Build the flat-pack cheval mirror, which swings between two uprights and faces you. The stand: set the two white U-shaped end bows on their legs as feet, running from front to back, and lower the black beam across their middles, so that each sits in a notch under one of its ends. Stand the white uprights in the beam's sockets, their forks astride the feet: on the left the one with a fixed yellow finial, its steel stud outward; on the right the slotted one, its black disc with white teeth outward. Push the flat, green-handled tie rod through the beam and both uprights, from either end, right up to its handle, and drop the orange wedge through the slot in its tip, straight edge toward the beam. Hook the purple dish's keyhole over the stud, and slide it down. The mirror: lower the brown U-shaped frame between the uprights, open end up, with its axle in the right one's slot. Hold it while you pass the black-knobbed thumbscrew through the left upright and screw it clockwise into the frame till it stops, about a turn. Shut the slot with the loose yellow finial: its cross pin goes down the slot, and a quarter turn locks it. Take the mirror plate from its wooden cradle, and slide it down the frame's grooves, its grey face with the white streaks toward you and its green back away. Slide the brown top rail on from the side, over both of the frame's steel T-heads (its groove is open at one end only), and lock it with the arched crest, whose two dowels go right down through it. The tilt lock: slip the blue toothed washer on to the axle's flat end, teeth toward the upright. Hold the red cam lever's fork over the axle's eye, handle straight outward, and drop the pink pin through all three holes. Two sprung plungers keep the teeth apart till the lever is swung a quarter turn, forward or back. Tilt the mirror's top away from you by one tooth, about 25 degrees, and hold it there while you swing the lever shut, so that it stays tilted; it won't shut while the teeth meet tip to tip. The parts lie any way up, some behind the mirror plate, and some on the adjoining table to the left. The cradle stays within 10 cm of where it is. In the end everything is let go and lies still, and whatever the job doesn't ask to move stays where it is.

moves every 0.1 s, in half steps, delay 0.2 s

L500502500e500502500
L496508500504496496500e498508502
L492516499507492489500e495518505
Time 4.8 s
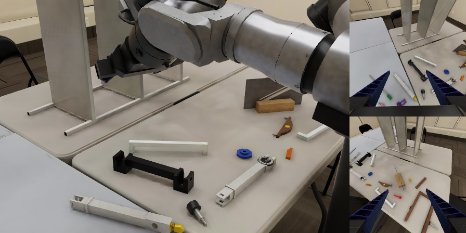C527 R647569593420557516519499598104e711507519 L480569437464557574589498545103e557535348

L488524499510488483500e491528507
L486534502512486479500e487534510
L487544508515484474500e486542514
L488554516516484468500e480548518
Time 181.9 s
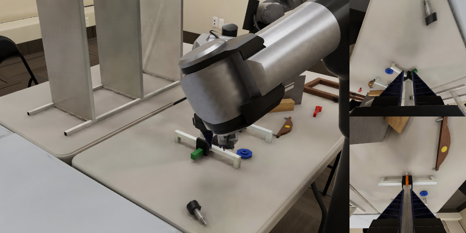C527 R564634545485598484576501435019e633533565 L529630465500598519400501492024e519553384

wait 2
L495504495498502502500e500500500
L479518476491508507500e498496500
L457538447479516513500e496492502
L436550419468522516500e492486503
L421552396460526519500e491484505
L411548378454530520500e490480503
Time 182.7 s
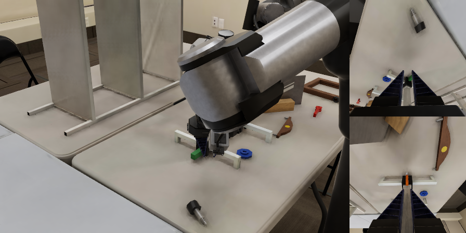C527 R564634545485598484576501435019e633533565 L525634460496599512400496499024e519553384

L407540360448530516500e492480503
L404526352445530513500e492480503
L408510354447528510500e494480501
L417496363451524508500e494480499
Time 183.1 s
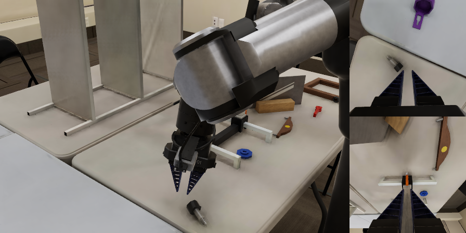C527 R564634545485598484576501435019e633533565 L505644431481596478405488529024e517549385

L434488381458518503500e496482498
L449484407468514502500e498486498
L469488443480508502500e498492500
L489494477492502501500e498498502
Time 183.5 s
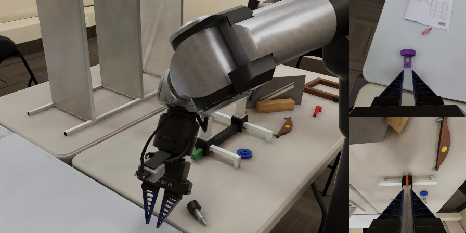C527 R564634545485598484576501435019e633533565 L489644405471583452412497547024e516545386

L496498496
hold
hold
hold
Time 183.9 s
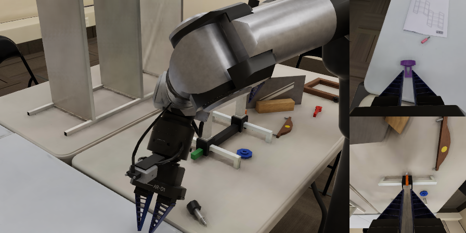C527 R564634545485598484576501435019e633533565 L486642400470580447413500549024e516544385

hold
L495516491500500500527
L489530479500500500527
L495522478498500500515
L496518482498500500521
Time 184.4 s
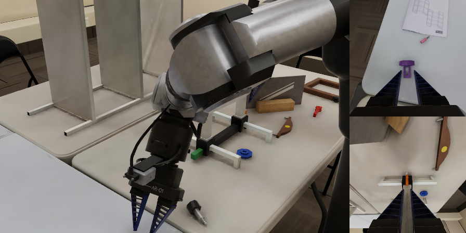C527 R564634545485598484576501435019e633533565 L485644400470580448413499549042e516545385

L492522485500500500520
L496522482498498500510
L496518484
L496516486
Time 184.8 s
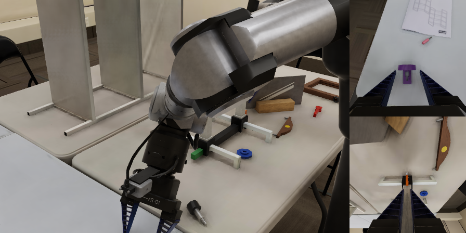C527 R564634545485598484576501435019e633533565 L483648397470579448413499549069e516547385

L496512486
L501508492
L501506494
L499508492
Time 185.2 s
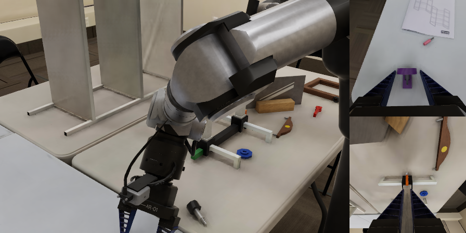C527 R564634545485598484576501435019e633533565 L482651395470579447413499549070e517548385

L499510490
L499510490
L499510492
L501506494500500500460
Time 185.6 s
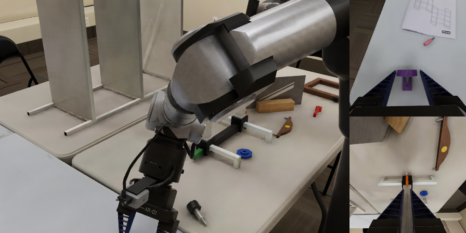C527 R564634545485598484576501435019e633533565 L482652394470579447413499549070e517549385

L504504496500500500460
L502502496500500500460
L502502496500502500460
L502502496500502500460
